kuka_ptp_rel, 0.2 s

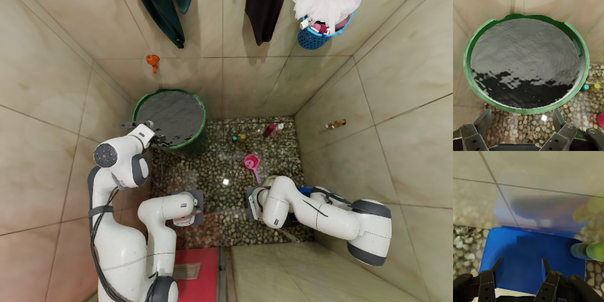R joints -116 40 11 -145 -3 202 -23, -79 -761 341, 4 -34 -94, -99 -13 0, 58. L joints 5 -64 7 -162 3 126 7, 351 340 812, 48 1 -88, 3 -100 0, 87. Camera 69 -5 1544, 25 -3 -97, -6 -100 2

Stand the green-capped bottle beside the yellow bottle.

R: PTP_REL {A1 -6.51, A2 1.22, A3 0.33, A4 1.79, A5 -2.52, A6 1.81, A7 0.72}
R: GRIP(57.7)
